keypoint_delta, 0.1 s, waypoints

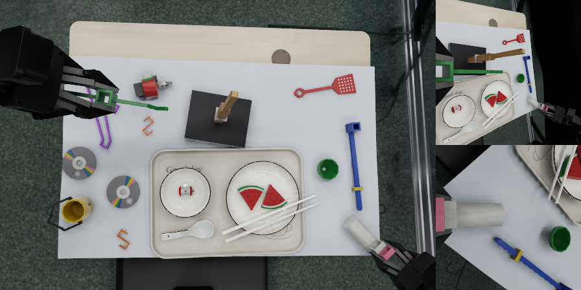R 460 805 -208, -32 88 36, 73 -1 68, 30. L -123 497 94, 70 71 -10, -15 1 -99, 22. Camera 867, 8 100 6, 100 -8 0

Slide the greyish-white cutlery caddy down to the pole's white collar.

R500473500521499520478500479 L499500502503500519497500476
